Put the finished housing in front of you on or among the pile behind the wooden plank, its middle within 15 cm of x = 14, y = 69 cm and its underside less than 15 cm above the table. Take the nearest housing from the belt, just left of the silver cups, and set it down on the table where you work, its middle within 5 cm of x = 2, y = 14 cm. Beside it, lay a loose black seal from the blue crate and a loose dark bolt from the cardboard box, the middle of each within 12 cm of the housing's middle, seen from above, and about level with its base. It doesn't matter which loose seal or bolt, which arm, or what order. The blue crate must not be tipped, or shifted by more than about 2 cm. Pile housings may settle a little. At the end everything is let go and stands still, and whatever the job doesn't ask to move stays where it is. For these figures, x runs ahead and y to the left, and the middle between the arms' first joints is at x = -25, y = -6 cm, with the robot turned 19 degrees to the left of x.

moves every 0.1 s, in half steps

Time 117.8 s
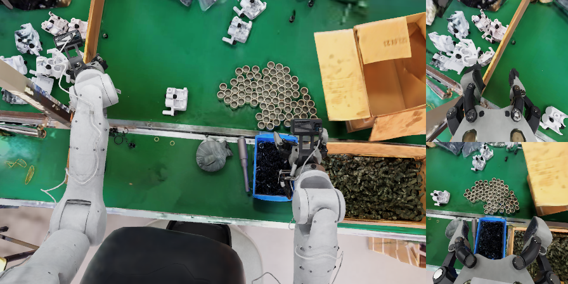C579 R560738302500558582600499501121e559732179 L409755359467568566592508537060e423722240

L573506486500528492530
L573508486500528492520
L572510484501528494505
L570512483499526494500
L570514481497524494500
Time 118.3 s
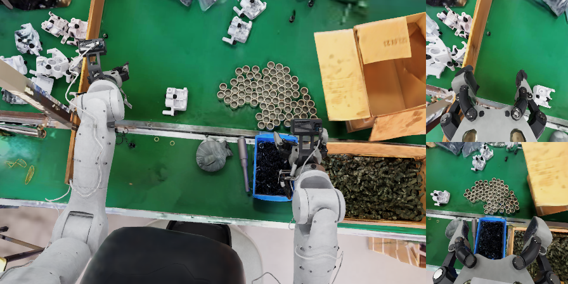C579 R560738302500558582600499501121e559732179 L427758356489569571599502514085e423725234

L569514479495522497500
L569516479493520497500
L569518477493520497500
L568520475494520499500
L568522473492518500500
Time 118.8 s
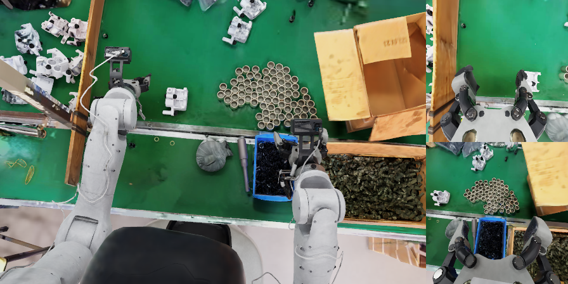C579 R560738302500558582600499501121e559732179 L444762350502573568600501497085e425726231

L568522475492518500500
L567524475492516500500
L564528473490516500500
L540518484494510501500
L532516488498506500500
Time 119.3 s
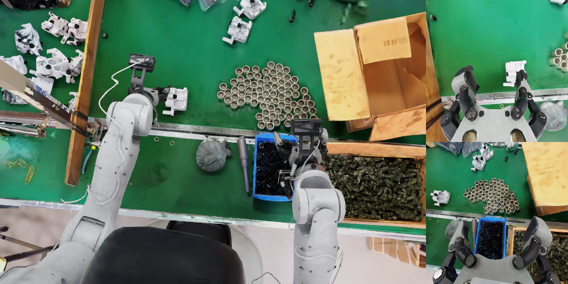C579 R560738302500558582600499501121e559732179 L457768345509577563599500485085e428726230

L536520487498506500500
L539524482496508501500e502500502
L522514490e496500503
L513512495
L513514495
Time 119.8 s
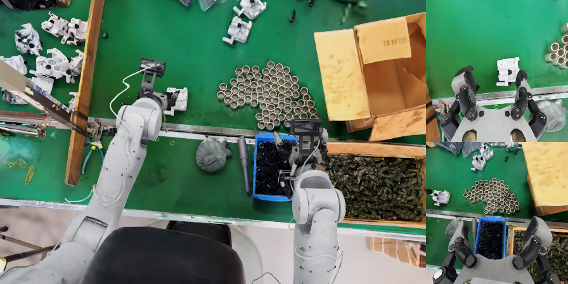C579 R560738302500558582600499501121e559732179 L464772342511578561598500482085e429726230

L517516495498502500500
L515514493
L511510496
L512508498
L511512496
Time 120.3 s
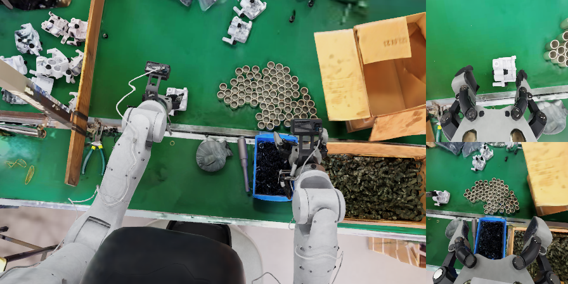C579 R560738302500558582600499501121e559732179 L467775341512579561598500481085e430726229

L511512496
L509508496
L506502497
hold
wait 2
L501516504
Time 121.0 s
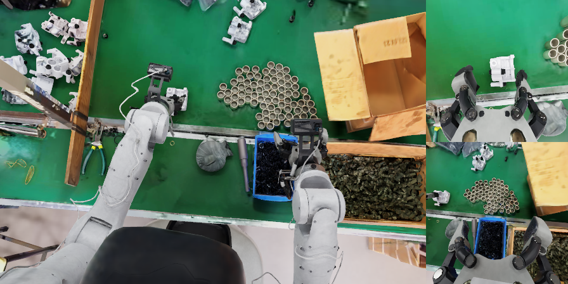C579 R560738302500558582600499501121e559732179 L468776341512578561598500481085e431726229

L500532510498502498500
L500540508498502498487
L498534509500500500487
L501526504500500500478
L503518504498500500484
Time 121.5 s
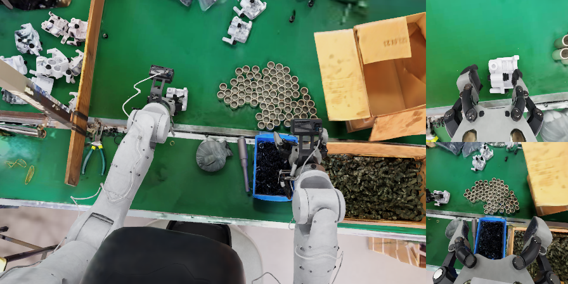C579 R560738302500558582600499501121e559732179 L468784342512579560598500480064e431725231

L501508504500500500460
L500502502500500500460
L500500500500500500460
L498500500500500500460
L498500500500500500460
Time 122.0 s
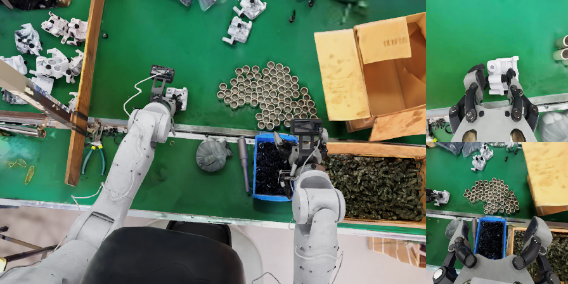C579 R560738302500558582600499501121e559732179 L468785343512579560598500480043e431725231

L498502500500500500460
L499476496
L498452492
L501432482
L500428469
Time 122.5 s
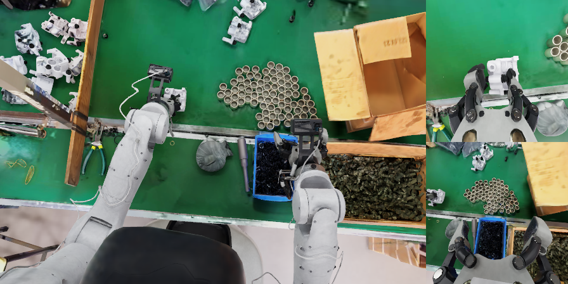C579 R560738302500558582600499501121e559732179 L468776339512580559598500480043e431726229

L502456477
L501482496
L500496502
L498496502
L498496502
L500496502
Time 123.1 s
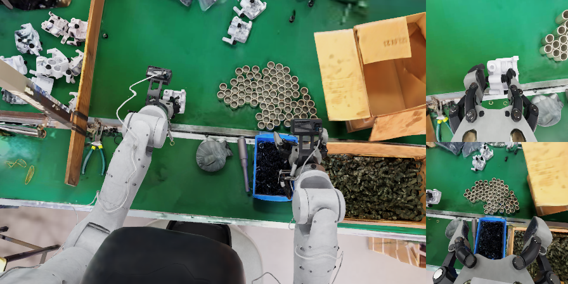C579 R560738302500558582600499501121e559732179 L468773337512579560598500480043e429727225

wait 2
L497498476
L497500452
L495504432
L494504428
L494504428
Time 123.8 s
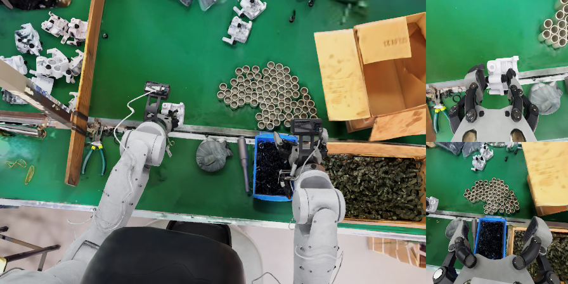C579 R560738302500558582600499501121e559732179 L467772324512579561598500480043e427729214

L496504425
L496504425
L496504425
L494504426
L494502426
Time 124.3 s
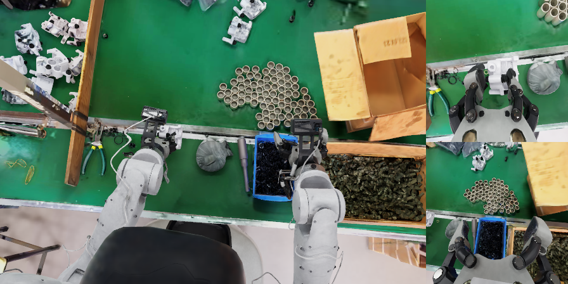C579 R560738302500558582600499501121e559732179 L466772306512579561598500480043e422729198

L494506426
L496510427
L497510454
L497518464
L498522466
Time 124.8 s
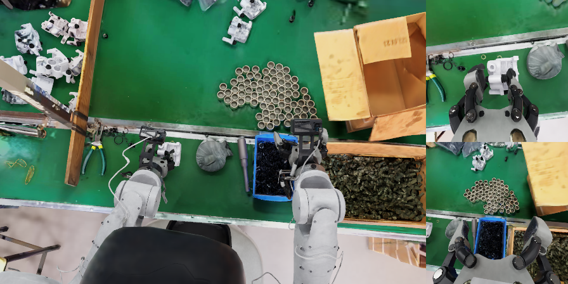C579 R560738302500558582600499501121e559732179 L465775294513578561598500480043e419727187

L498528460
L497516476
L497518484
L498520490
L499524486
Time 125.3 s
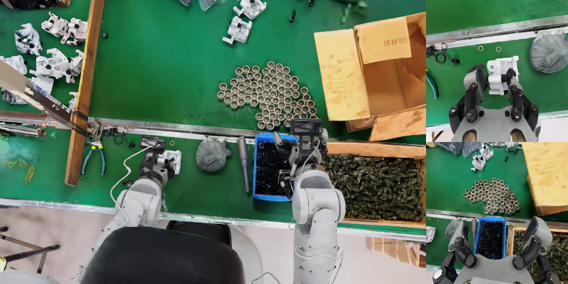C579 R560738302500558582600499501121e559732179 L464779289513578561598500480043e417725182

L500520488
L500518490
L498518492
L498516492
L498516490
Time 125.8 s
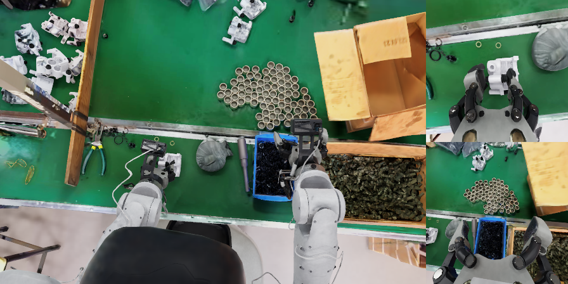C579 R560738302500558582600499501121e559732179 L464783287513578561598500480043e417725181

L498512492
L499508496
hold
hold
hold
hold
